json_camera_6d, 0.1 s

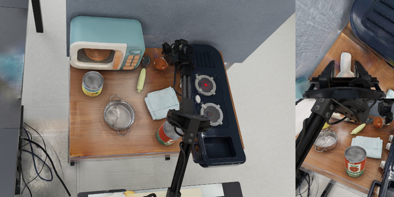R 75 -149 1042, -25 3 97, 58 80 13, 43. Camera 892, 24 -40 -89
{"arm": {"position": [0.075, -0.149, 1.042], "rotation": [0.773, -0.595, 0.221, 0.582, 0.803, 0.129], "gripper": 0.043}}

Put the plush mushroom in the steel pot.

{"arm": {"position": [0.073, -0.145, 1.064], "rotation": [0.782, -0.585, 0.216, 0.568, 0.811, 0.140], "gripper": 0.042}}
